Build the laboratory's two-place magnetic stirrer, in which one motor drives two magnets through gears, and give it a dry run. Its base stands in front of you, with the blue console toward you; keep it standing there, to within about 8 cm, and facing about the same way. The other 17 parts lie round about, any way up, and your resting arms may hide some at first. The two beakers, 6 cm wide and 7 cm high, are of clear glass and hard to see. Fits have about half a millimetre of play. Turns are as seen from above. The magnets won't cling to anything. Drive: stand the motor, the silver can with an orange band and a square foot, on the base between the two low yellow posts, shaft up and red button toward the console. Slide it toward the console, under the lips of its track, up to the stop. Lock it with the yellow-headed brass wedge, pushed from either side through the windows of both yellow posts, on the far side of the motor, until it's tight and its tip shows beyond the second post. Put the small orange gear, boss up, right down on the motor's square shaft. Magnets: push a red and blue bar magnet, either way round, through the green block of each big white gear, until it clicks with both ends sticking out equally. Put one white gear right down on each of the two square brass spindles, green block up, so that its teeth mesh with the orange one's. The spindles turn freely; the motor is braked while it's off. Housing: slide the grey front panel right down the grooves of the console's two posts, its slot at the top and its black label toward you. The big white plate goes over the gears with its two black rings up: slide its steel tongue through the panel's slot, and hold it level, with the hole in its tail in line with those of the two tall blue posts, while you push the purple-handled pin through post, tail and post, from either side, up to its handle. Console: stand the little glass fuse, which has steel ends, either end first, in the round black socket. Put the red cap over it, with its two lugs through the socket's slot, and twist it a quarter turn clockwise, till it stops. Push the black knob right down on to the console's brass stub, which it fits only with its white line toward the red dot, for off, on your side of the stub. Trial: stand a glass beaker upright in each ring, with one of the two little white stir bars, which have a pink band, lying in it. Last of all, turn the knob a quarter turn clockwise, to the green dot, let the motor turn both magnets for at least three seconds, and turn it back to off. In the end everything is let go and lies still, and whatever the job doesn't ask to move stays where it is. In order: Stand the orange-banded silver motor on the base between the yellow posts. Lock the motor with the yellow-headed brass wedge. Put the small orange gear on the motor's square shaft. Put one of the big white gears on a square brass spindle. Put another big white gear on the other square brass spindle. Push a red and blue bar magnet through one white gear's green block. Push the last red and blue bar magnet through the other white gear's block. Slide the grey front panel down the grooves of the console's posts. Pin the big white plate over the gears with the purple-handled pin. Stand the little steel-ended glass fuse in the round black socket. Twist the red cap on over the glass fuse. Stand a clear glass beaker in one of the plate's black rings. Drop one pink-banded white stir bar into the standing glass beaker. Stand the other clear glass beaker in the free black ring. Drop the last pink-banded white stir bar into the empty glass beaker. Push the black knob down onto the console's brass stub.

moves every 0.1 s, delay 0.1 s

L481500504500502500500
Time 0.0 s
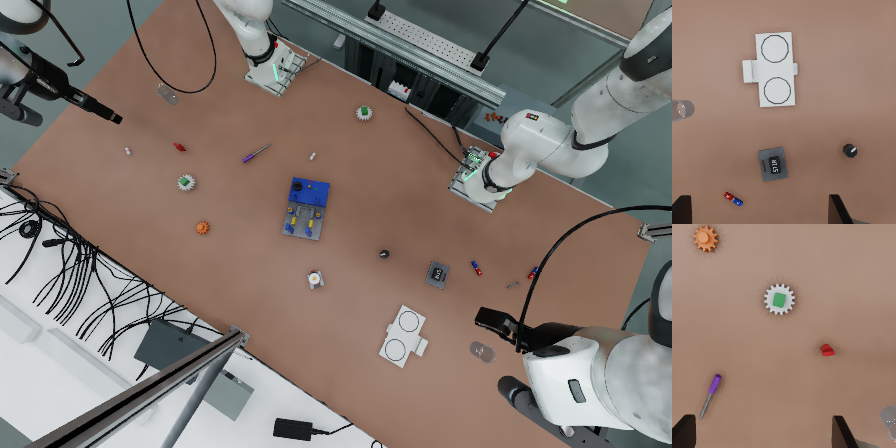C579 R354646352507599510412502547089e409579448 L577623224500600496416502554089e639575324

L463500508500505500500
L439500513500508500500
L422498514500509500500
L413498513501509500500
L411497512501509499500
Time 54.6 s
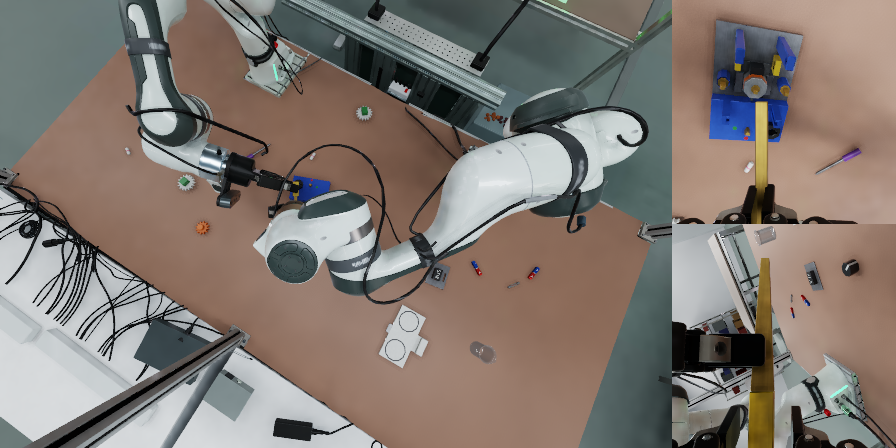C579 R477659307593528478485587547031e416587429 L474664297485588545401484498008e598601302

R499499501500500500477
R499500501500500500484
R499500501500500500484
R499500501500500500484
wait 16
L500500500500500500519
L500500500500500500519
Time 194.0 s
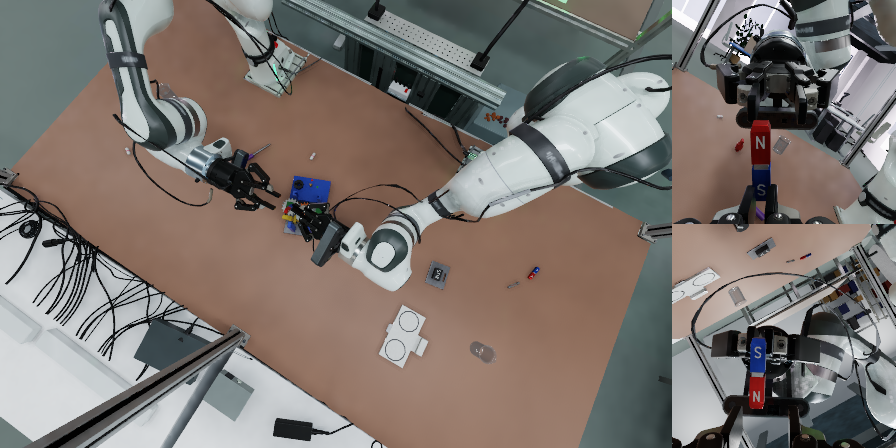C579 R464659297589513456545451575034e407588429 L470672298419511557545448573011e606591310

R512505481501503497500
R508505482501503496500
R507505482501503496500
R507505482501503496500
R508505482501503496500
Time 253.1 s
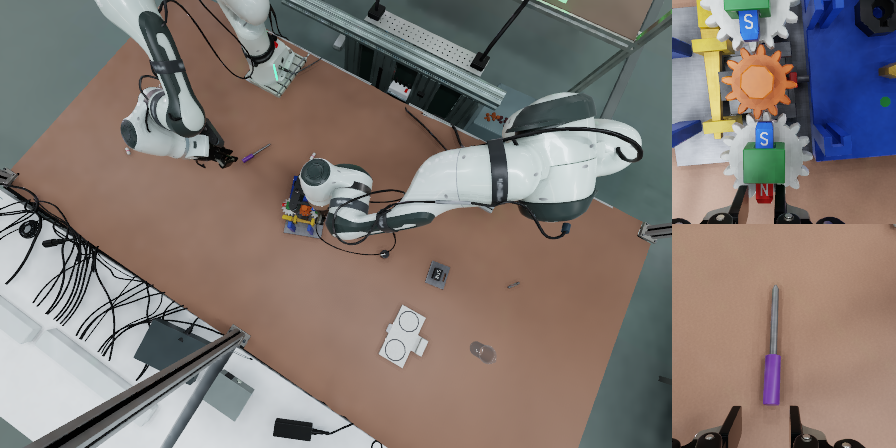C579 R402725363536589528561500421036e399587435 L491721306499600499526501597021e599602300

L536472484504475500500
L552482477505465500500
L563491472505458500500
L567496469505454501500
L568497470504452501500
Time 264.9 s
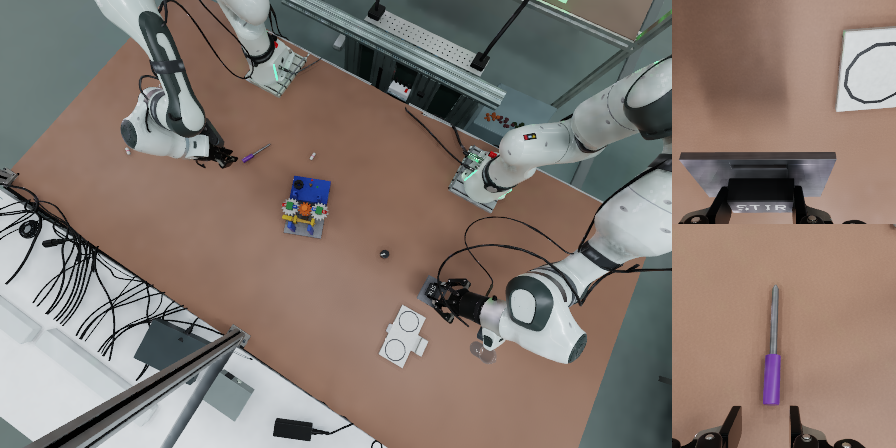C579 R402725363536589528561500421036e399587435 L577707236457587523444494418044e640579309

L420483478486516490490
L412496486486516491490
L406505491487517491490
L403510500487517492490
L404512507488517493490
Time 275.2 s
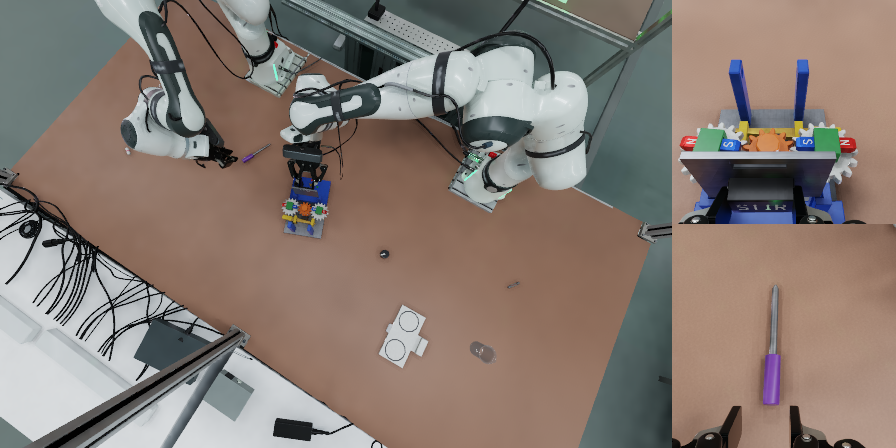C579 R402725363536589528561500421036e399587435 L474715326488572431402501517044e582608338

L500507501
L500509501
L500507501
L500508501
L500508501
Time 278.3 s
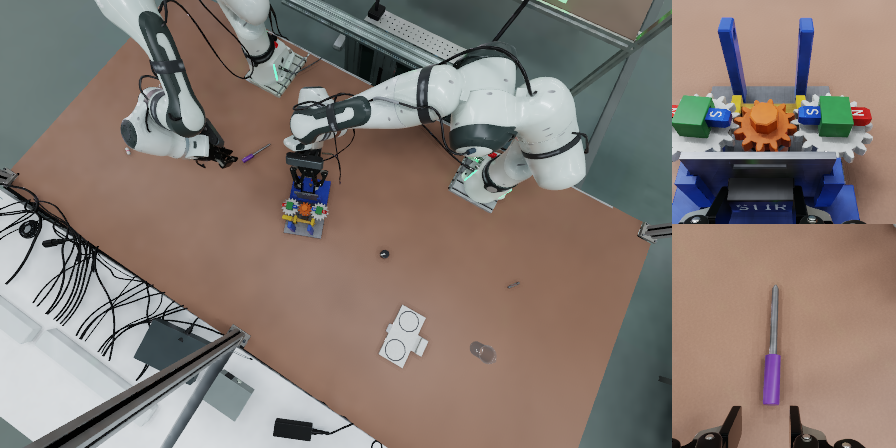C579 R402725363536589528561500421036e399587435 L474727326488571431402500517044e578614338

L500500500
hold
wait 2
L500500500500500500514
L500500500500500500514
L500500500500500500514
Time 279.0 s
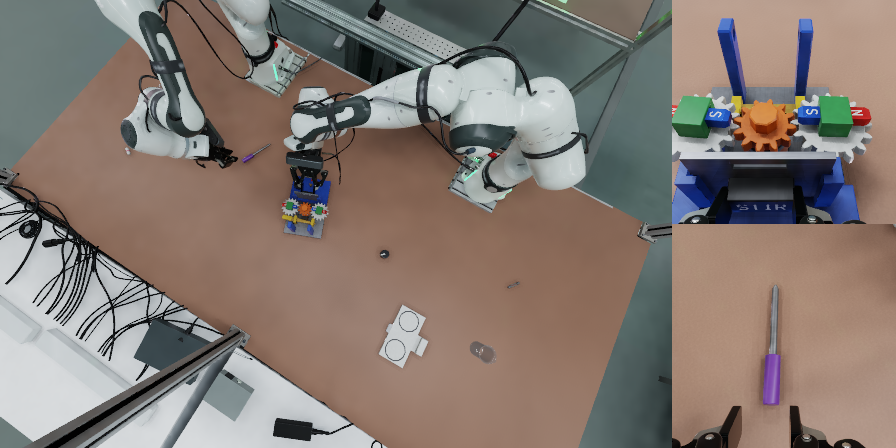C579 R402725363536589528561500421036e399587435 L474727326488571431402500517046e578614338

L500500500500500500510
hold
L499497500
L499496500
L499497500
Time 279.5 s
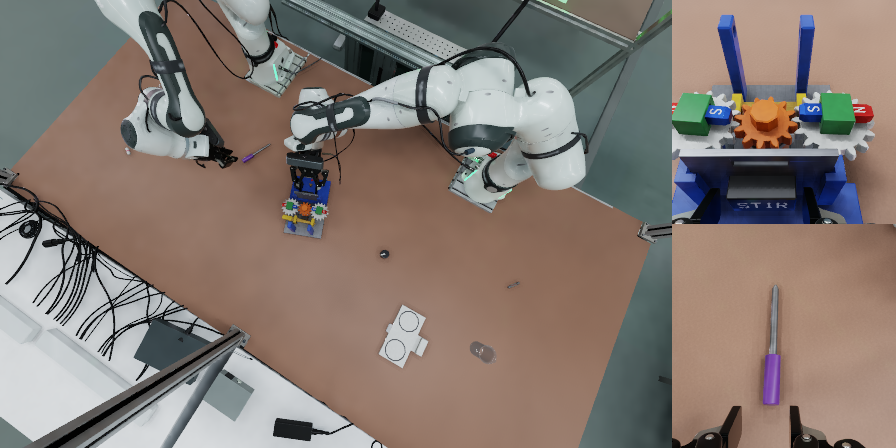C579 R402725363536589528561500421036e399587435 L474728326488571431402501517058e578614338

L500498500
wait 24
R505510505 L502490507
R511521509 L503481515
R514530511499501501500 L508466518501500499500
R517534511 L512455517503500497500
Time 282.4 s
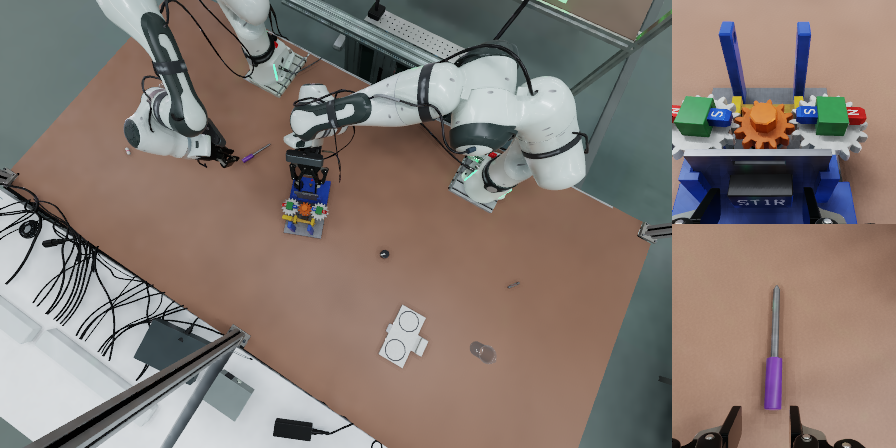C579 R403727365536589528561500420036e399587435 L474724328488571430402500518058e579612338

R515531508 L524451498506501495500
R514528504 L535453480509501491500
R511523499 L549467456511502490500
R510521497e484513488 L558482442512503490500
R509519496e484513489 L564496436513504491500
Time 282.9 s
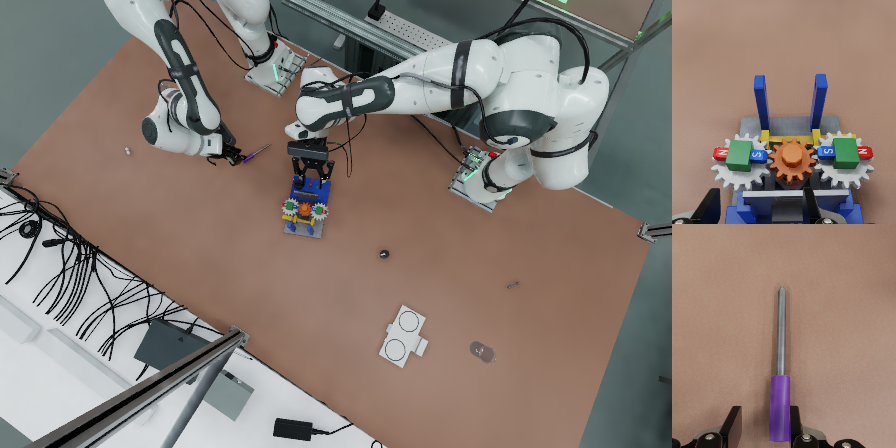C579 R406735370535590527560500420036e399587434 L482707322490574433402504518058e589600335

R507517496 L568503437513504492500
R503516497 L568503440513505493500
R501515497 L566501442513505494500
R501513497 L563497443512505496500
R501513497 L560495441511505498500
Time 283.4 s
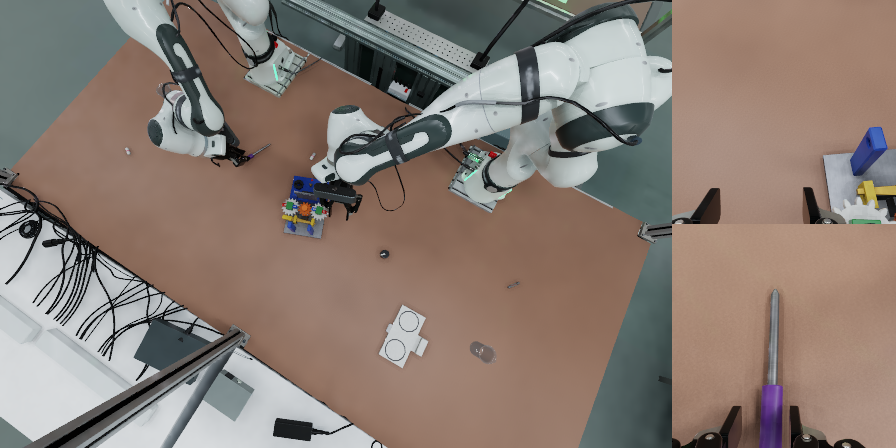C579 R409737370537589526560499420036e397588433 L506708295495582443403510523058e607586326

R500512497 L558494440510506499500
R500512496 L556493439509506500500
R500512496e483511493 L554492439509506501500
R500511496e483511494 L553492439508506503500
R500511496 L551491437507506504500
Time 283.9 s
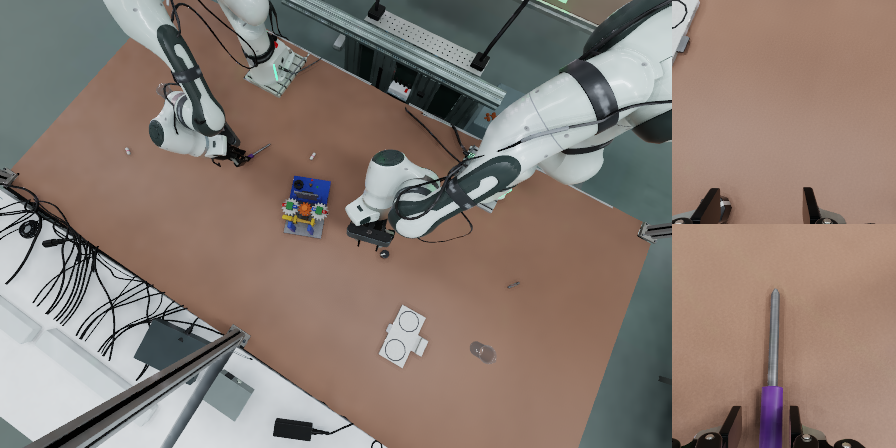C579 R409738370536589526561499421036e396589433 L530709270495587451405511531058e623579324

R499511496 L550491436506506504500
R500509496 L549490435505506505500
R501506495 L548490433504506505500
R500502494 L547489432502507506500
R499499495 L547489430501507506500
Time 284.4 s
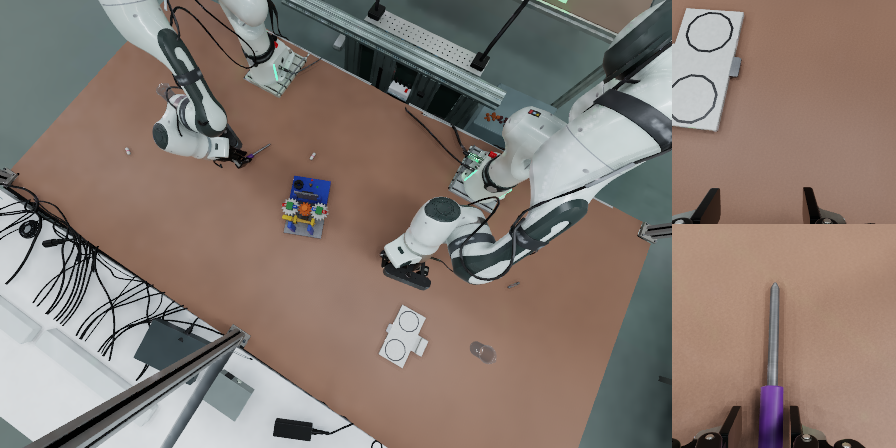C579 R409741370536589527560500420036e393591432 L553710245490590458408507538058e632577322

R499498498 L547489428499506506500
R499498501 L548490426498506506500
R500498502e496500503 L547492424497506506500
R500498503e495501503 L544495426496506505500
R500499503 L530498441496505504500
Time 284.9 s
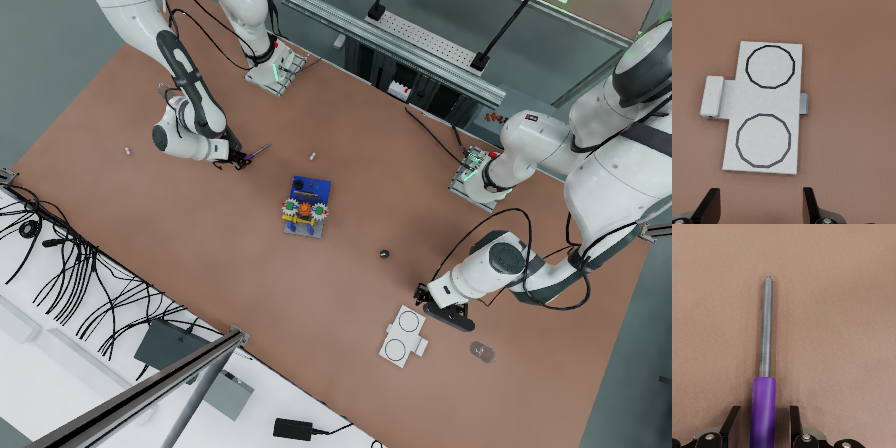C579 R409741368535590526560500420036e392592431 L575707221482590460410501544058e636577318

R500500504 L525500444495504504500
R501501503 L522499443495504504500
R502501502 L512498452496503503500
R502500501 L504498461497502503500
R501500501 L495498471497501503500
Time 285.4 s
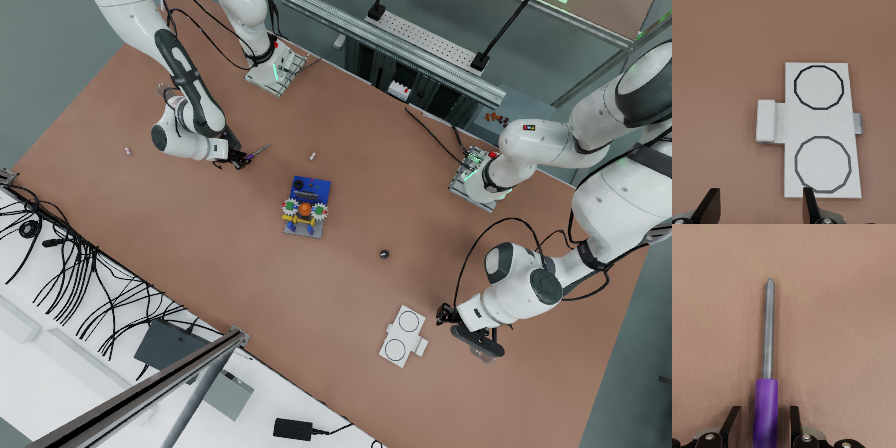C579 R409741369536589527560500420036e391592432 L588707207478588458412501548058e638578313

L490497478498501503500
L490497480498501503500
L492497480498500502500
L495498482
L497500486
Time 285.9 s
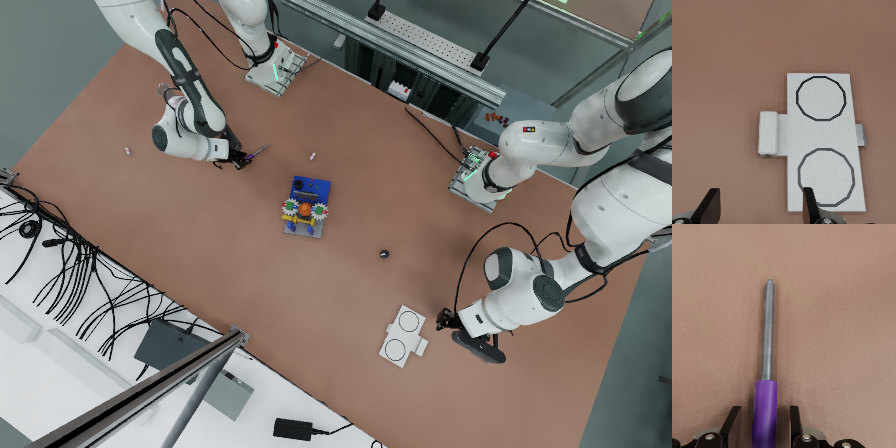C579 R409741369536589527560500420036e391592432 L587707204476587457413500549058e638579310

L499501492
L500501497
hold
L500498503
L501497503
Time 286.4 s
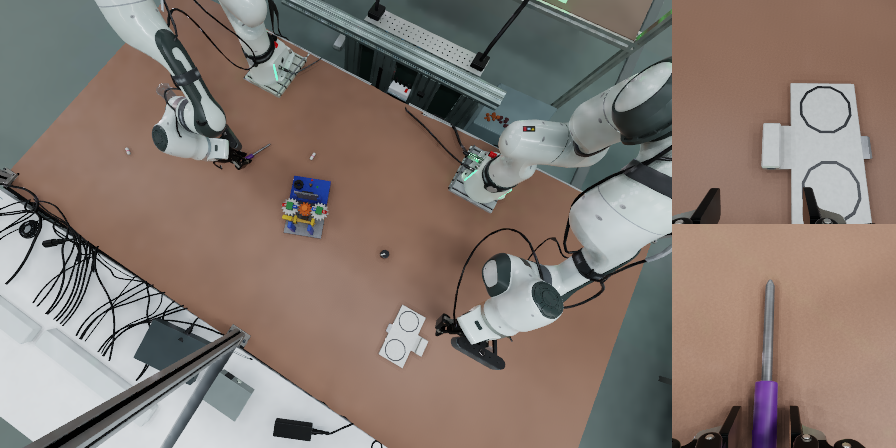C579 R409741369536589527560500420036e391592432 L586708200476587457413500549058e637580307

L501497503
L502497502
L502497502
L502497502
L502497503
L502497503
L502497503
L502498503
L502499503
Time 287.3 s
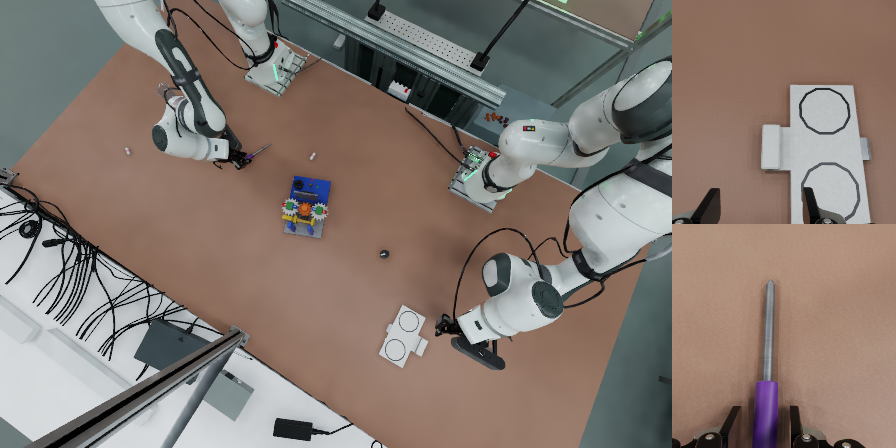C579 R409741369536589527560500420036e391592432 L586707200476587456413500548058e637580307

L502500503
L501501503
L501501502
hold
hold
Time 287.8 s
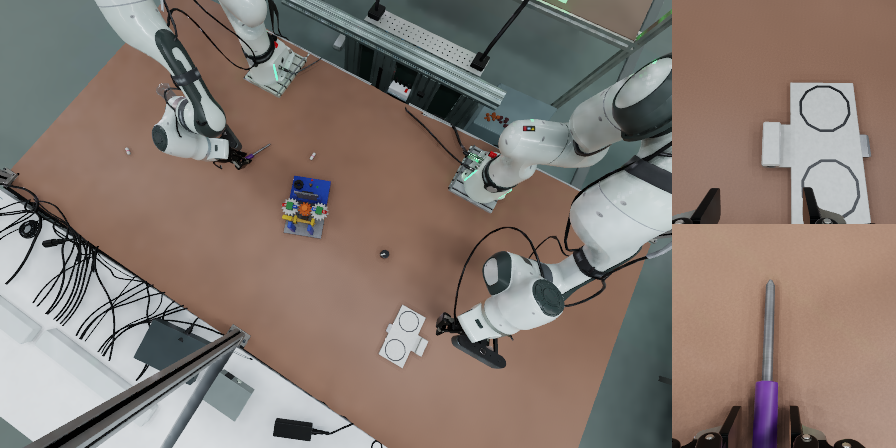C579 R409741369536589527560500420036e391592432 L587707201476587456413500549058e637580308

hold
R499500500500500500465
R499500500500500500465
R500500500500500500465
R500499500500500500479
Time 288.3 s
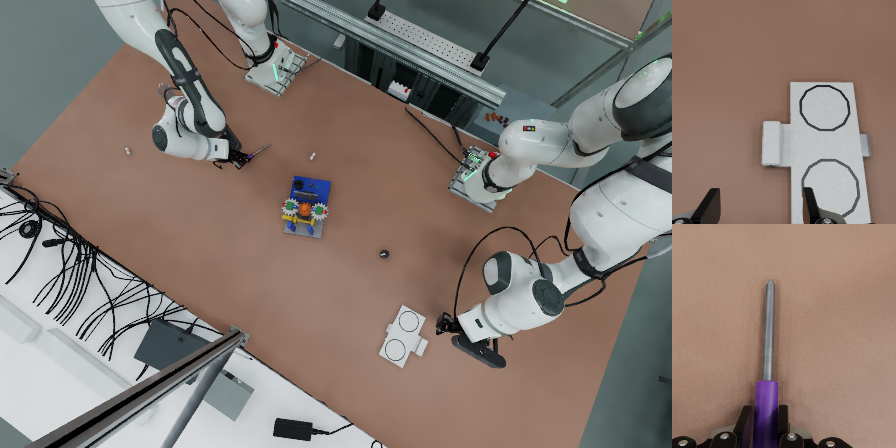C579 R409741369536589527560500420018e391592432 L587707201476587456413500549058e637580308

R500500500500500500485
R500500500500500500485
R500500500500500500485
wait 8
R500488500 L495517490
R500476500 L490535481
R500458497500502501490 L484557470
R501442495500504501490 L478577460500501501500
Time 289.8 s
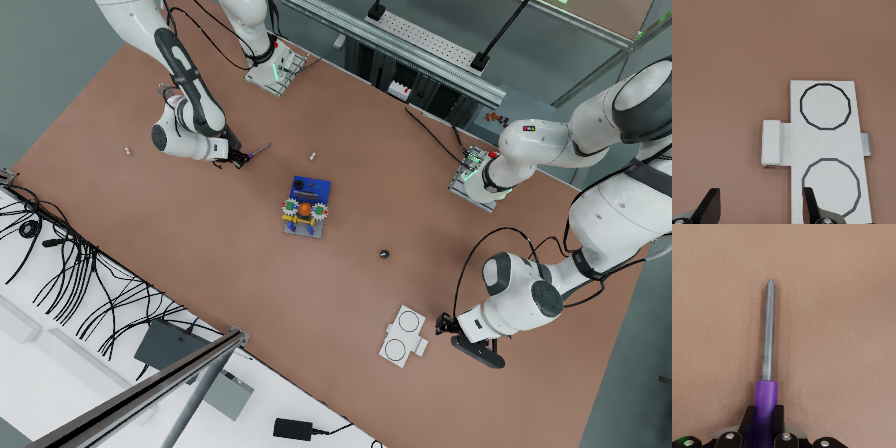C579 R409739369536589527560500420016e392591433 L586709201476587457412500548058e636581305

R504429484499511501490 L477581458
R506422475498516502490 L478579459
R509433457498520501490 L482564465
R512447443498523501490 L485549471
R517467427498524498490 L488533479
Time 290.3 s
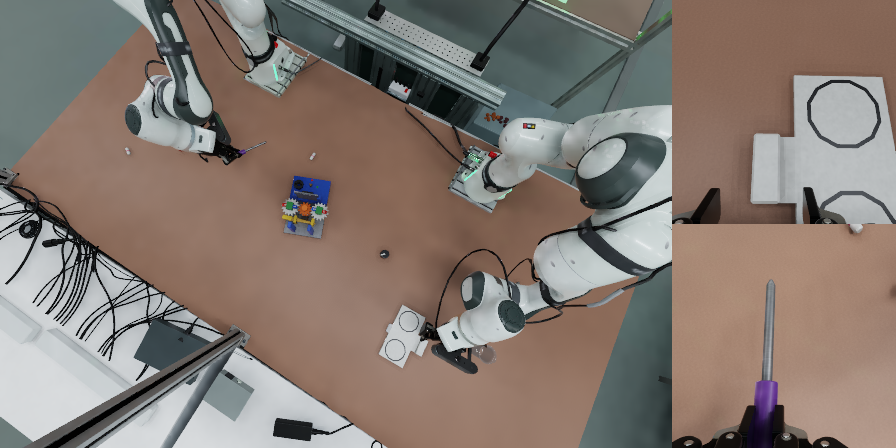C579 R409717361535591520547501412016e402583441 L581732190475588459413498549058e631595285

R521483415499525495490 L491522485
R524494406499525492490 L494517490
R525503399499525491490 L496515492
R522509396500525490490 L498515494
R518512396501525490490 L498515495
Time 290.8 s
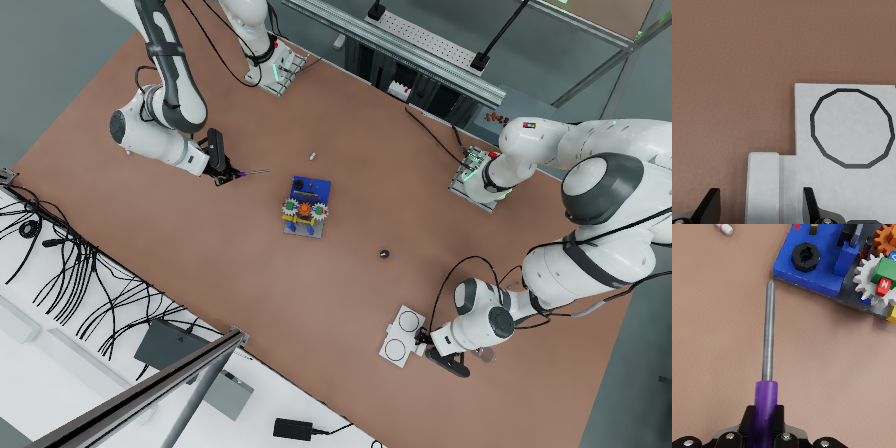C579 R415708334539592506517499401016e400587435 L578736186475587459413498549058e629600281

R516514400501523490490 L498515496
R515514403501522491490 L498514496
R515520422501517493490 L498514496
R515526439501512495490 L498514496
R513530460501507496490 L498513497
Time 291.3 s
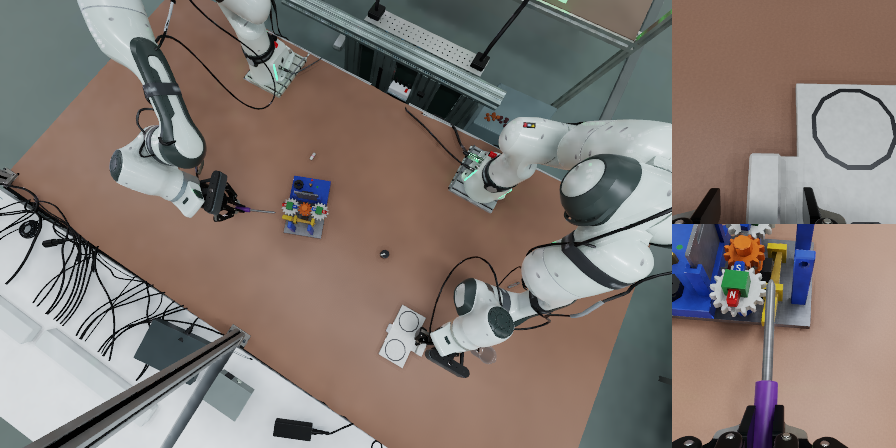C579 R421710303547588494489499401016e393601418 L578737186475587458413498549058e628600280

R511531474501504498490 L498510498
R507524482 L498505498
R503516486
R501509488 L501496499
R500507489 L502496501
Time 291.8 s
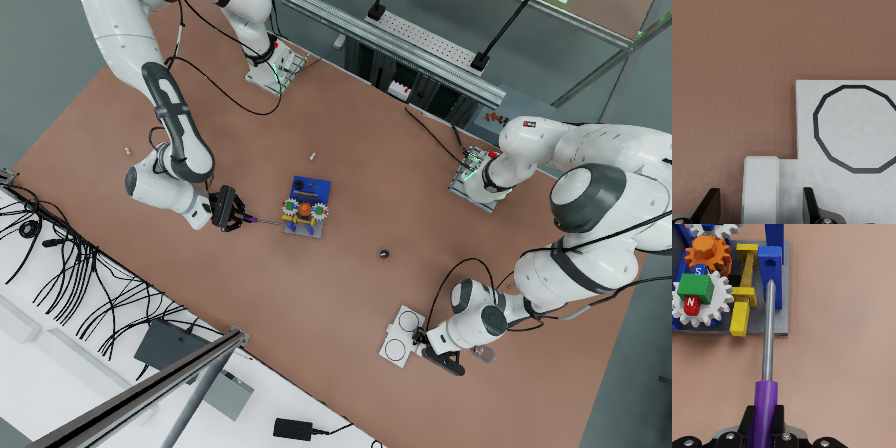C579 R425717298549587493485501401016e393609412 L577740185475587457413499549058e627603278

R500507490 L502497502
R501508492 L502498503
R501507494 L501498503
R501505496 L501498503
R500502498 L501498503
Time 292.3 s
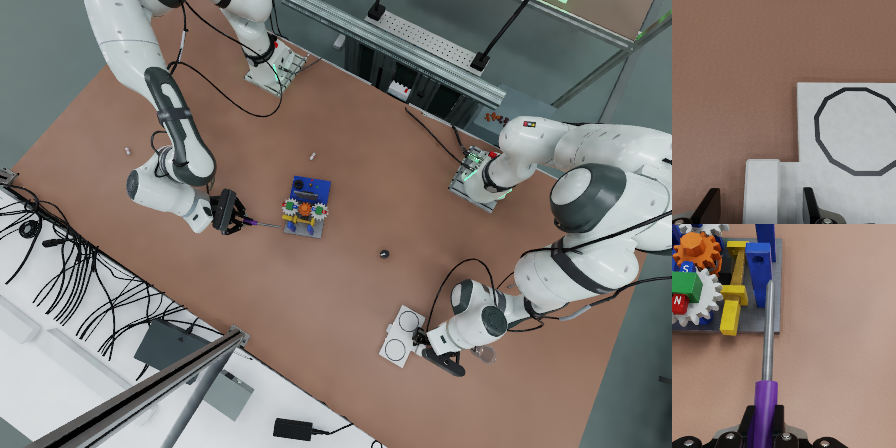C579 R425718295549587493484501401016e393610410 L578740184475587457413499549058e627603278

L502498503
R499497501 L502498503
R499497502 L502498503
R500498503 L502498503
R500498503 L502498503
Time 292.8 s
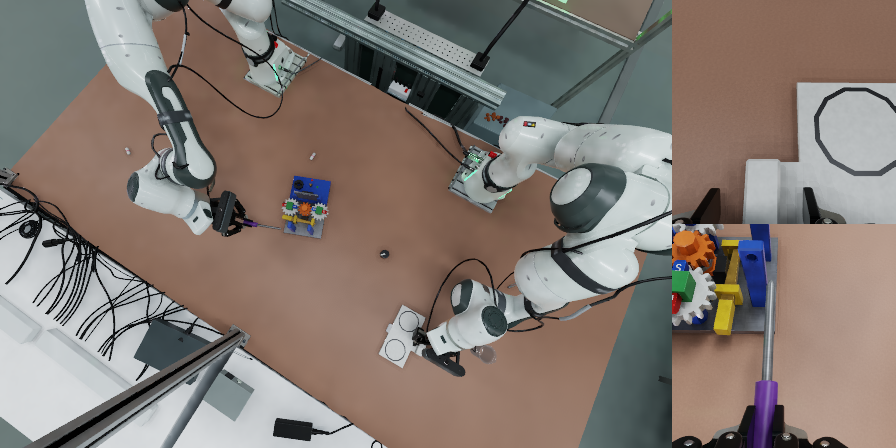C579 R425719294549587492484500401016e393612409 L578740184475587457413499549058e627603278

R500498504 L501498503
R500498504 L501499502
R500498504
R500498504
R500498504
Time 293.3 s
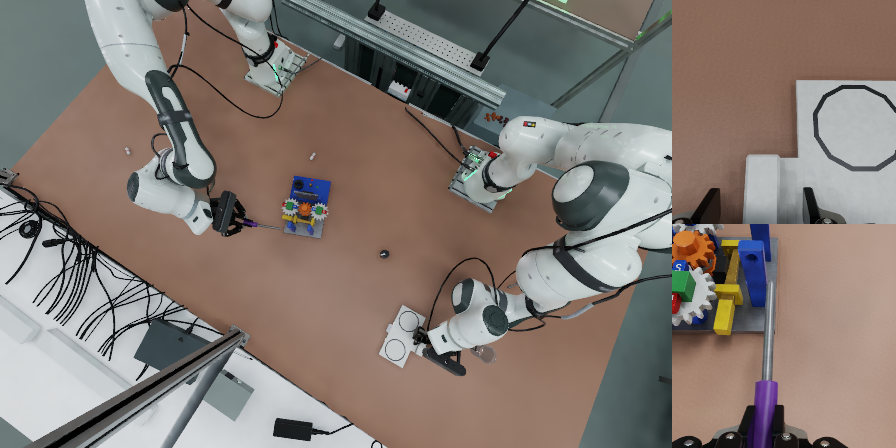C579 R425719294549587492484500401016e393612409 L578739185475587457413499549058e627602279

R500498503
R500498503
R500498503
R500499503
R500500502
R500500502
hold
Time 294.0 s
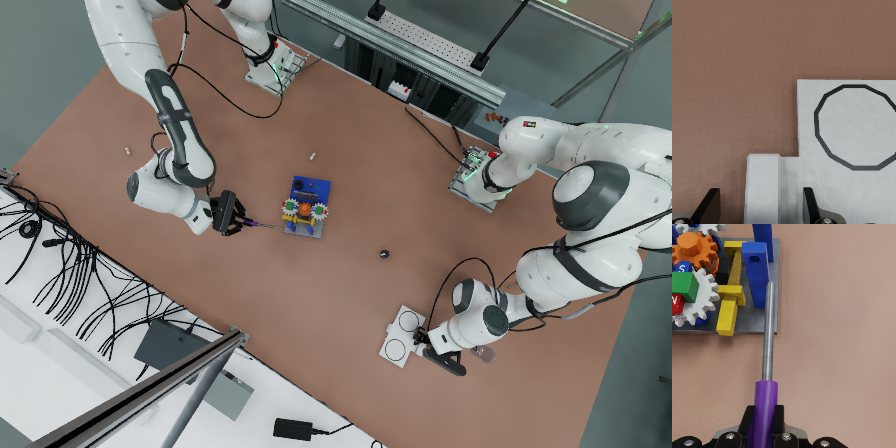C579 R425718295549587493484501401016e393611410 L578739185475587457413499549058e627602279

hold
hold
L499501499500500500460
L499501499500500500460
L499501499500500500460
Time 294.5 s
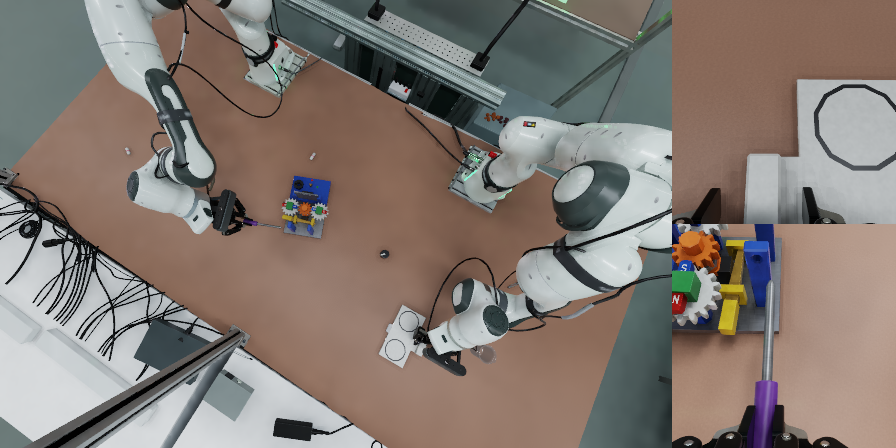C579 R425719295549587493484501401016e393611410 L578739185475587457413499549050e627602279

L499500499500500500460
L499500499500500500474
L499500499500500500476
L499500499500500500476
L499500499500500500476
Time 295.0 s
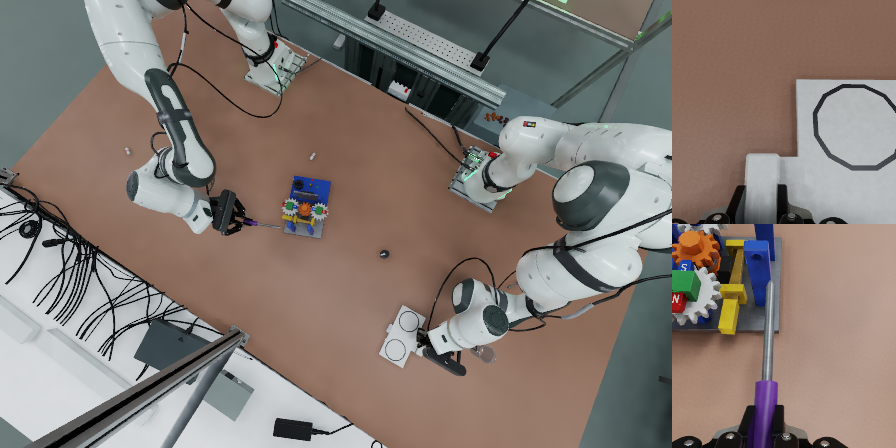C579 R425718295549587493484501401016e393611410 L578739185475587457413499549024e627602279

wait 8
L499488500
L499476500
L497457502500502500490
L496440505500503500490
L491423513500508500490
L489414520499512500490
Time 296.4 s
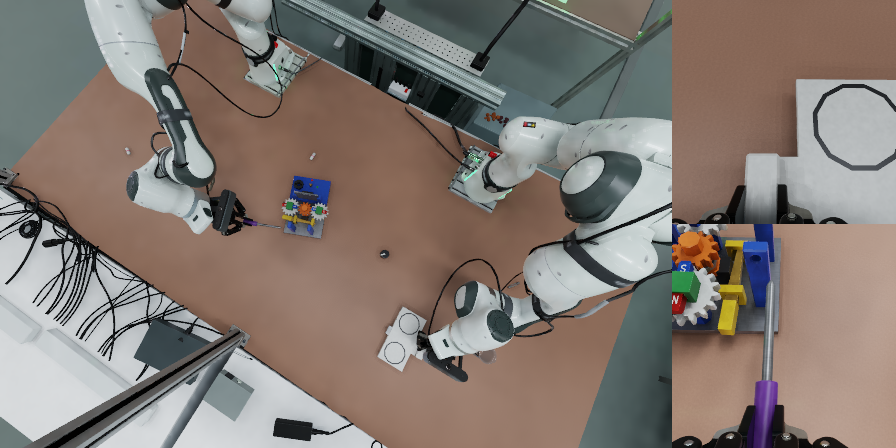C579 R425718295549587493484501401016e393611410 L575731184474587459414499551024e629598283

L485414530499516499490
L484419537499519498490
L474441548499520498490
L464461555499520498490
L453481563499520499490e491484536
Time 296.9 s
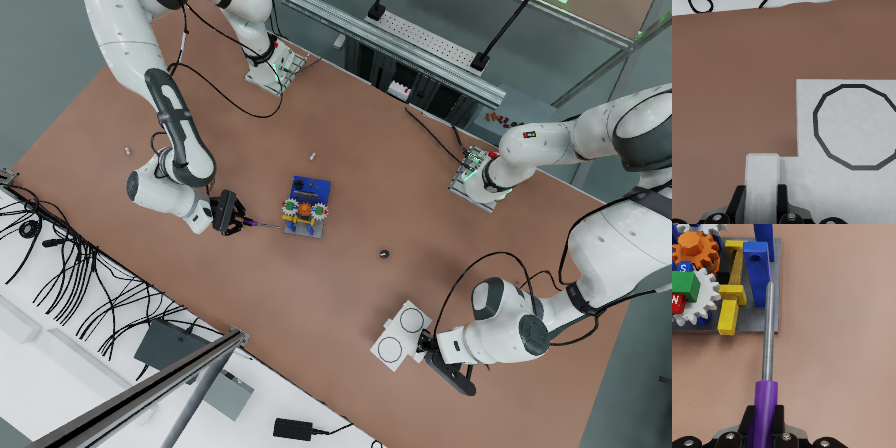C579 R425718295549587493484501401016e393611410 L565702193467587465426498567024e638585297

L445493566499520500490
L442497566499520500490
L441496565498519500490
L442494562498519500490
L443493561497519501490
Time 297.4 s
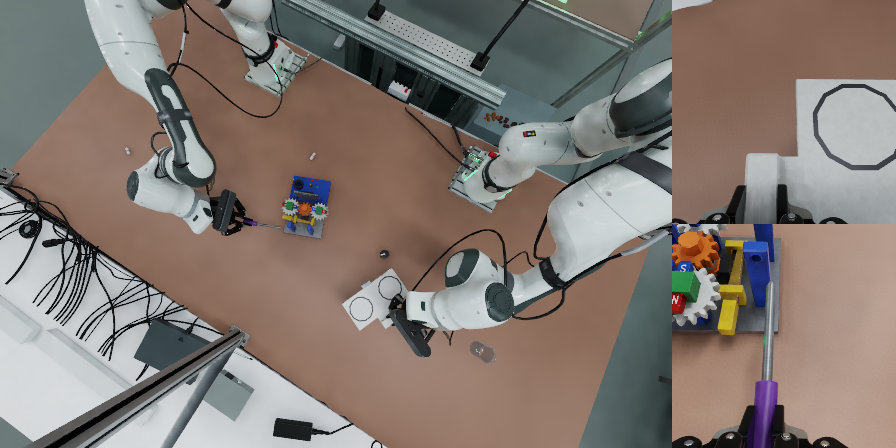C579 R425718295549587493484501401016e393611410 L541700218459588476445498584024e634582304

L443492560497519501490
L442493559497519501490
L441495558498520501490
L438495557498520501490
L435496555498520501490
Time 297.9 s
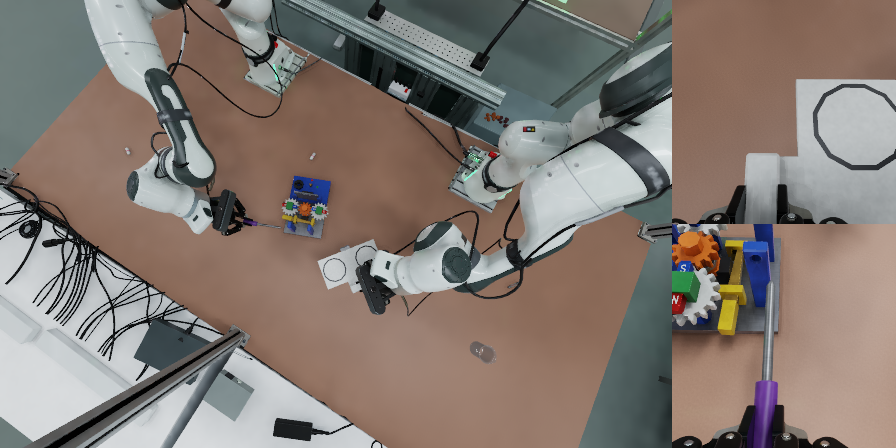C579 R425718295549587493484501401016e393611410 L518699243455588485467499594024e628582307

L431497554499520502490
L428499554500519502490
L427501553501519502490
L427502552501518502490
L426502551501518502490
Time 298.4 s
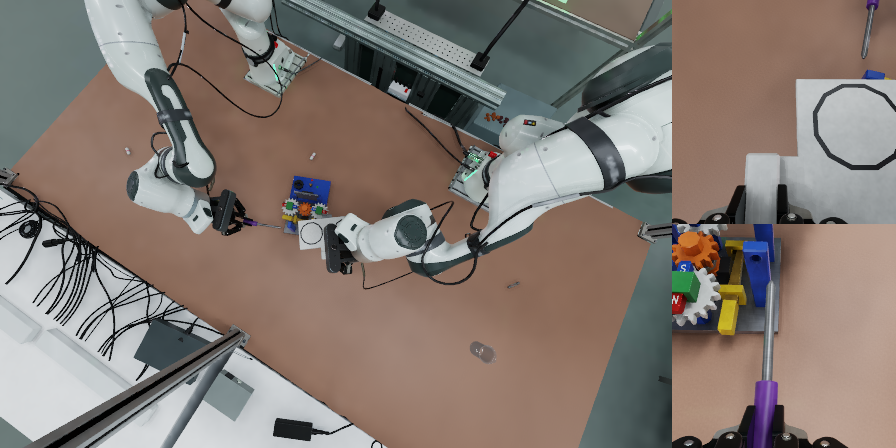C579 R425718295549587493484501401016e393611410 L495698268452588496493501600024e620585306

L429504549501517502490
L432506546501516503490
L446514533501512503490
L459521521501508502490
L474526507501504502490
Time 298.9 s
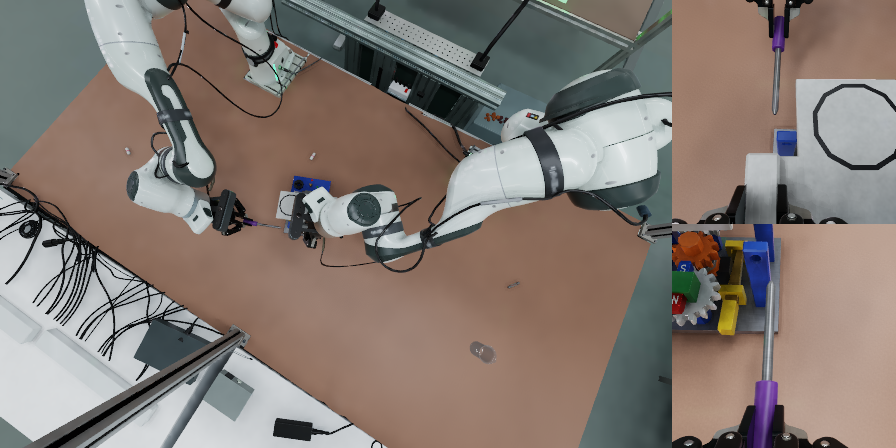C579 R425718295549587493484501401016e393611410 L473700288452587506514501599024e609593302

L484527499
L488520496
L489513497
L489507498
L489504500500501503490
